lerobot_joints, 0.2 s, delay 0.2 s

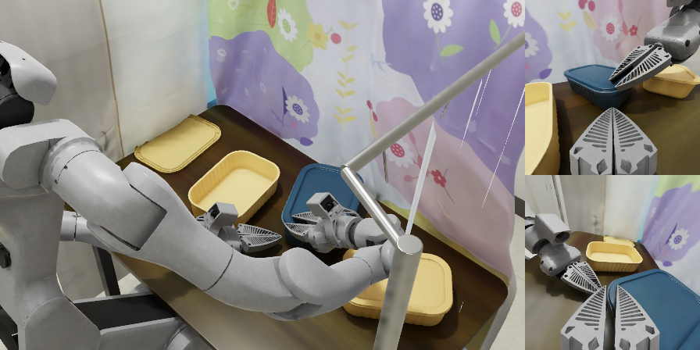R joints -37 -42 -49 -53 19 28 67, 510 -106 86, 7 82 -57, 98 4 18, 20. L joints 87 9 35 -94 -2 9 12, 480 -75 27, 83 -38 -41, -41 -91 0, 0. Camera -289 -806 1255, 51 51 -69, 71 -70 0
{"right_j1.pos": -36.6, "right_j2.pos": -42.1, "right_j3.pos": -49.0, "right_j4.pos": -53.0, "right_j5.pos": 18.9, "right_j6.pos": 27.8, "right_j7.pos": 67.2, "right_grip.pos": 16, "left_j1.pos": 87.3, "left_j2.pos": 8.9, "left_j3.pos": 35.0, "left_j4.pos": -94.2, "left_j5.pos": -2.2, "left_j6.pos": 8.6, "left_j7.pos": 11.7, "left_grip.pos": 0}

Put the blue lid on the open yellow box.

{"right_j1.pos": -36.4, "right_j2.pos": -42.1, "right_j3.pos": -49.0, "right_j4.pos": -53.0, "right_j5.pos": 18.9, "right_j6.pos": 27.7, "right_j7.pos": 67.2, "right_grip.pos": 10, "left_j1.pos": 87.3, "left_j2.pos": 8.9, "left_j3.pos": 35.0, "left_j4.pos": -94.2, "left_j5.pos": -2.2, "left_j6.pos": 8.6, "left_j7.pos": 11.7, "left_grip.pos": 0}
